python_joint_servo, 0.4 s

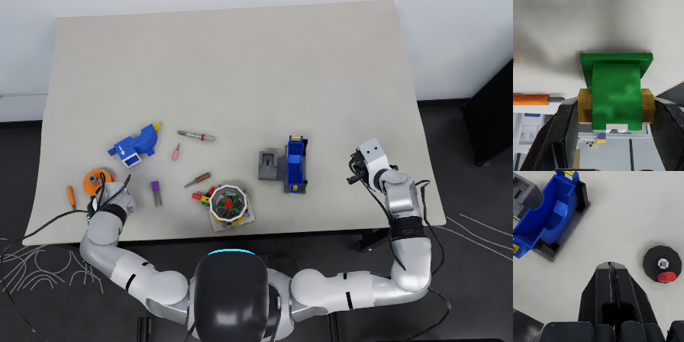R joints -77 -102 76 2 78 42 37, 309 -283 182, 56 29 -77, 46 -89 0, 0. L joints -70 71 -111 20 0 40 -62, 221 422 27, -20 61 -77, -95 -31 0, 46. Camera -10 -36 1051, 34 0 -94, -1 -100 -1
right.servo_j([-1.347, -1.774, 1.325, 0.040, 1.360, 0.731, 0.647])
right.gripper.move(0.000)
left.servo_j([-1.219, 1.247, -1.939, 0.354, -0.005, 0.701, -1.079])
left.gripper.move(0.046)

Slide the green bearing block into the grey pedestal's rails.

right.servo_j([-1.344, -1.736, 1.324, 0.006, 1.316, 0.649, 0.649])
left.servo_j([-1.414, 1.367, -2.005, -0.007, 0.144, 0.819, -1.207])
left.gripper.move(0.034)
